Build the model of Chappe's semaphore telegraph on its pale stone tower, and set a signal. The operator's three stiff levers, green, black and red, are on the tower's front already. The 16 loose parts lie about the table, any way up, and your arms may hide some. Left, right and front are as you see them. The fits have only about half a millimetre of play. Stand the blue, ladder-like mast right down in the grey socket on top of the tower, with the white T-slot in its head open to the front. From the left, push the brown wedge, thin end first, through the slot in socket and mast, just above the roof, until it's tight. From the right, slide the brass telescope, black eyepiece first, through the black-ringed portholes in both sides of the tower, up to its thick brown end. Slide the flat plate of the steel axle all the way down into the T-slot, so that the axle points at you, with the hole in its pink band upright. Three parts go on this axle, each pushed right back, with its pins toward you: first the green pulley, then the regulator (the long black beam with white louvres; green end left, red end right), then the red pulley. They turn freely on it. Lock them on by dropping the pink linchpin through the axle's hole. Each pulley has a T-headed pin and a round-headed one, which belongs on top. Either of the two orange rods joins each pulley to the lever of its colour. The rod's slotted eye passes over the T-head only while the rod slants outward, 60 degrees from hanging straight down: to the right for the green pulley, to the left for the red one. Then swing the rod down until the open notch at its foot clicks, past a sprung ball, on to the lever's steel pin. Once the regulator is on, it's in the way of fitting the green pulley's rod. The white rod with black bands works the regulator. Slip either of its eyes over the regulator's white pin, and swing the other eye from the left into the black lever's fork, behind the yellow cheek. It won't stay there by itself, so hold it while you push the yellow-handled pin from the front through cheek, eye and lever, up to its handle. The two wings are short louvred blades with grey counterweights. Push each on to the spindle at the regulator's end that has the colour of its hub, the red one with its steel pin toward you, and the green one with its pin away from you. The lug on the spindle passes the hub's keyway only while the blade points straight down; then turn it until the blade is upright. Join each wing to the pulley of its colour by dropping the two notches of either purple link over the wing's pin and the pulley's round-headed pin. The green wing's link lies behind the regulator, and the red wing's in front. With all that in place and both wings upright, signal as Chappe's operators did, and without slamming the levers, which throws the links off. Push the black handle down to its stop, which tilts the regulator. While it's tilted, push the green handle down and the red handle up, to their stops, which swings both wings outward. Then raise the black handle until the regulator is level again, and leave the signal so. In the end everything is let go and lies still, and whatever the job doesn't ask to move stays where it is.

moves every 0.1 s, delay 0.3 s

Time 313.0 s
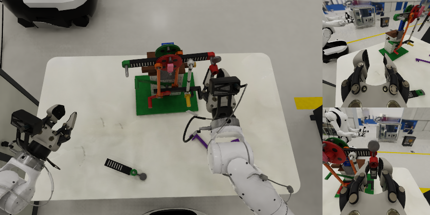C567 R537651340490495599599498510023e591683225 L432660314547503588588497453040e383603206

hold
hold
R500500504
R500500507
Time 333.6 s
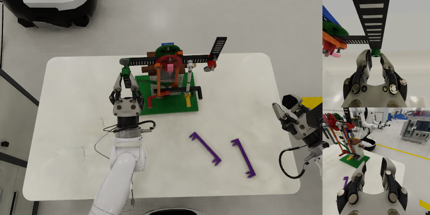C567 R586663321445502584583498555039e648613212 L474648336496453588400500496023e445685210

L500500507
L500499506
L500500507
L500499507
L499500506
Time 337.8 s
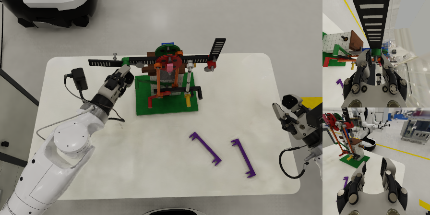C567 R586663321445502584583498555039e648613212 L474649342545507589514401501023e403659223

L501499499500500519490
L501499499500500519490
L501499500501501520490
L501500500501501520490
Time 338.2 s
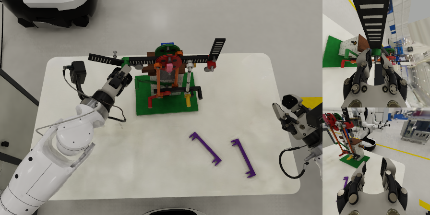C567 R586663321445502584583498555039e648613212 L473649342541520589541409502023e400653227

L500499499501500518490
L501499499501500516490
L501499500500501512490
L501499500500501508490
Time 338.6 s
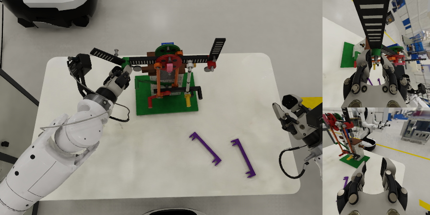C567 R586663321445502584583498555039e648613212 L473649342534531589564424502023e399647233

L500500500501500504490
hold
hold
hold
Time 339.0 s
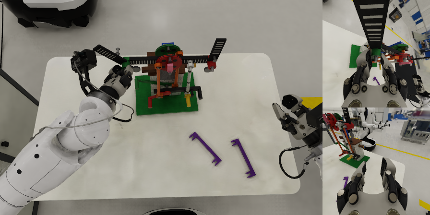C567 R586663321445502584583498555039e648613212 L473648342530536588575434502023e399643236

R494505498498500498500 L500500500
R489509496496500497500
R485511494491498494500 L500500500500500500518
R485511493488498492500 L501500500500500500518
R483510493487498491489 L499497495500500500516
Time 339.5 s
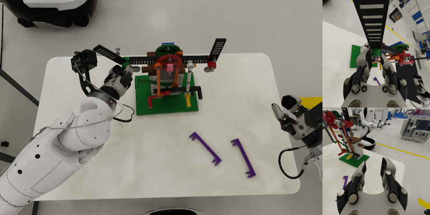C567 R585664321446504584584497555039e648612212 L473649342529536589575434502023e399643236

R480512492486498490489 L497495490500500499505e492491494
R478513492486498490492 L493492484e487489489
R476513491486498490500 L492490479
R474515490486498491500 L491490478503502503500
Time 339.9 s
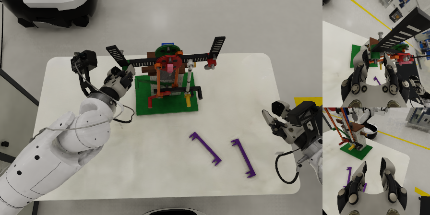C567 R579670317446527580582497557033e647611212 L473648340529536589575434502040e398643235

R473516490487498491500 L490493478506504506500
R472517490487498491500 L483499479509505508500
R471517490486497491500 L477505478510506510500
R474516492487498492500e484558518 L471512481510505511500
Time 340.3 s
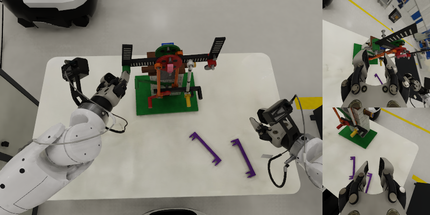C567 R571678313451552570581496559028e647617214 L470644332530534589577436499040e393638228

R476516493489498493500e480553520 L470515483510505510500
R484512496492499495500 L476515488506504507500
R485513496492499494500 L475516490505503507500
R484517495490499493500 L472515490508504508500
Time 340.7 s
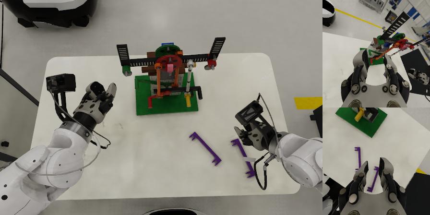C567 R561686308458571556578497562028e643637221 L461644324533523591584449483040e385629214

R483515494491499495500 L471518491506503507500
R486515495490499494500 L470519492507503508500
R485519494489499492500 L468519492509504509500
R486515497491499494500 L471519494506502507500
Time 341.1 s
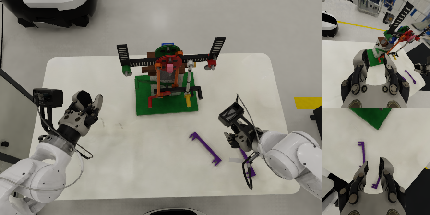C567 R555692305464581546577498564028e635649229 L451649320537517591588461472040e383620203

R487518496490499493500 L473518495507503508500
R488522496488499491500 L474516494509505509500
R489516497491498494500e487494525 L478515496505502507500
R494513500496499497500e496489517 L487509498504501505500
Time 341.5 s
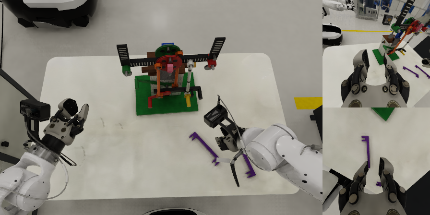C567 R549698302473590533576499565028e627654238 L441654316541510591589475463040e382614198

R497515500498500497500 L493504498505502504500
R495517498497500498500 L492506499503502504500
R495513499498500498500 L494506499502502503500
R498510500e499491509 L495504500503501502500
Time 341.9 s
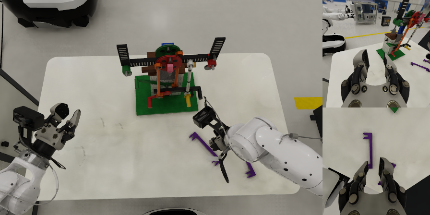C567 R546705301480595523575500566028e622653246 L435658314544505590589488457040e382613197

R498508499e502488509 L497504500
R502507501 L498503500501500501500
R500507500 L498502500501501502500
R500507501 L497502500501501502500
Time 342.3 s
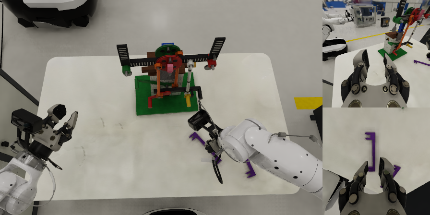C567 R543710301481596521575500566028e620653248 L433659314546503589589493454040e382613197

R499508500 L497502500501500502500
R500506499 L498502500
R500502499 L499502500
hold
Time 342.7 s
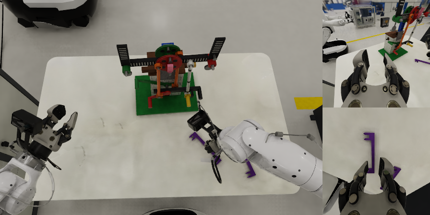C567 R544712301482596521575500566028e620652249 L433659314547503588588496453040e382614197

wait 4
R499509500499499500500
R499518501
R499524500
R499524500
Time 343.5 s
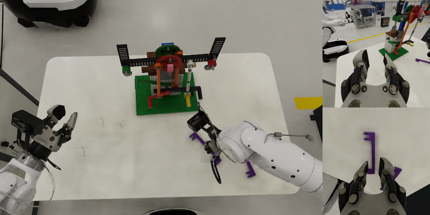C567 R543714301482596521575500566028e620653249 L432660314547503588588497453040e382614197

R499519500
R499514500
R500507500500500500472
R500502499500500500472
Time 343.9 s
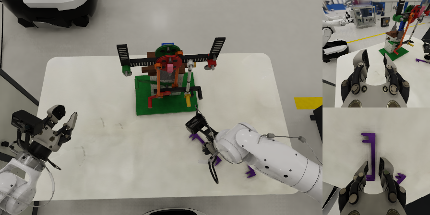C567 R543722301481596520575500567028e618655248 L432660314547503588588497453040e382614197

R500500500500500500485e498504498
R500500500500500500491e498504498
R499500500500501500491
R500500500500500500491
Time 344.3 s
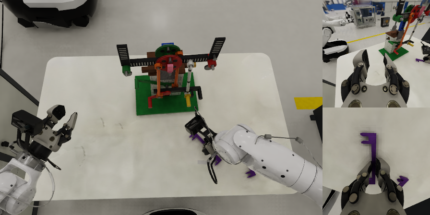C567 R543724301482596520575500567009e617656248 L432660314547503588588497453040e382614197

R499493499
R500487500
R500478502
R500473503
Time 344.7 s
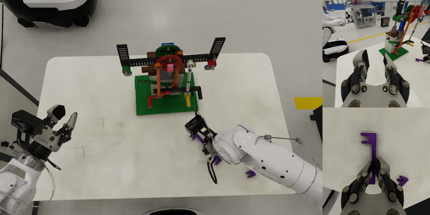C567 R543724301482596520575500567009e617657247 L432660314547503588588497453040e382614197

R500476502
R500482502
R501491501
R500495502
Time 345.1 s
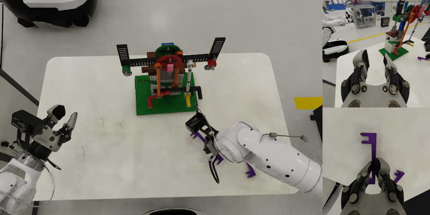C567 R543717301482596520574500567009e618655248 L432660314547503588588497453040e382614197

R501498501
R500498501
R500498501
R500498501
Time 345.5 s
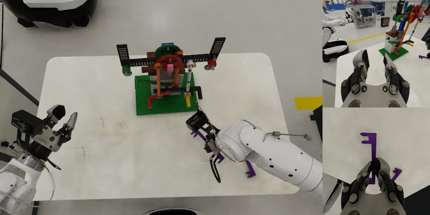C567 R543714301482596520574500567009e619654249 L432660314547503588588497453040e382614197

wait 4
R500497501503498499491
R499494502506496498491
R497486503511494497491
R495479504515491497491
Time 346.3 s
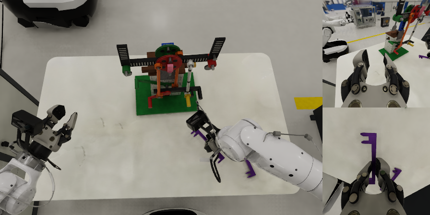C567 R543713302482596521574500567009e619654249 L432660314547503588588497453040e382614197

R491472506516490496491
R489469507516490495491
R485464509516490495491
R483461509516490495491
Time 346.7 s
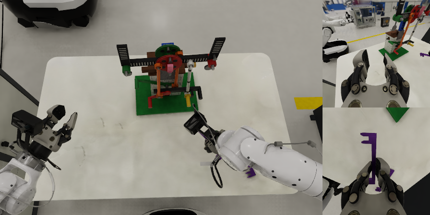C567 R542707303483592535567485572009e620652249 L432660314547503588588497453040e382614197

R481457512516490495491e490500510
R480456512516490495491e487502511
R477454514516490495491
R477453515516490494491
